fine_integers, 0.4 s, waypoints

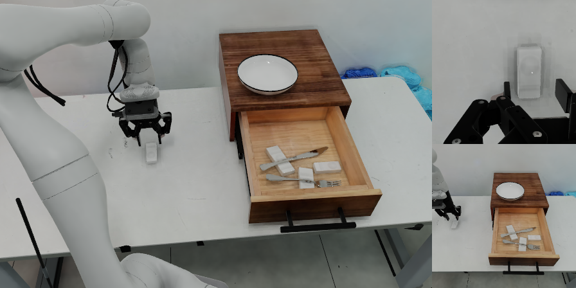R 444 361 60, 1 0 -100, -48 88 0, 55. Camera -179 -82 863, 63 24 -74, 36 -93 0
44383,36108,5996,-7707,30393,-17,5456

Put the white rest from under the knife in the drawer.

44076,36181,1954,-7757,30457,-25,5456
